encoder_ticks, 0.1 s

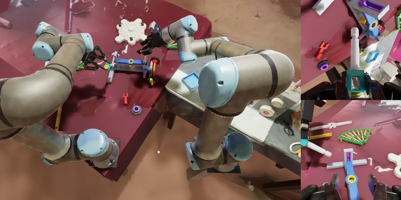R joints 101 -77 112 -151 -46 125, 516 127 231, 18 75 -64, 97 -23 0, 56. L joints 100 -90 116 -99 -138 159, 398 299 226, -7 -76 -64, 65 -52 55, 33. Camera -198 44 975, 47 3 -88, 3 -100 -1
3199,1169,3325,325,1528,3474,56,3181,1023,3366,922,479,3857,33

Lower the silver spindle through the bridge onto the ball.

3199,1169,3325,325,1528,3474,56,3170,1019,3354,960,456,3797,0
